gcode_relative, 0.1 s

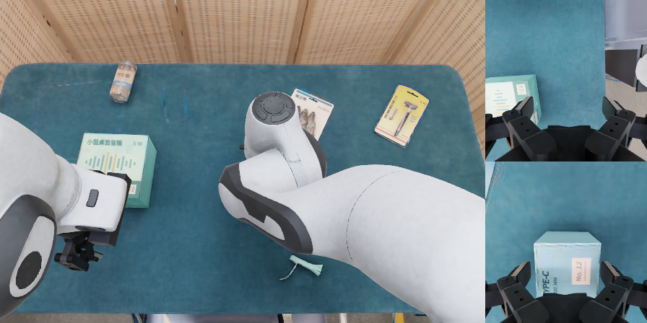R 520 -25 73, 0 -1 -100, -100 -3 0, 85. L 327 244 292, -3 0 -100, -100 2 3, 85. Camera 243 8 859, 37 2 -93, 8 -100 1

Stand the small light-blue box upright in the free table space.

T1 G91 G1 X0.0 Y-0.4 Z-0.9
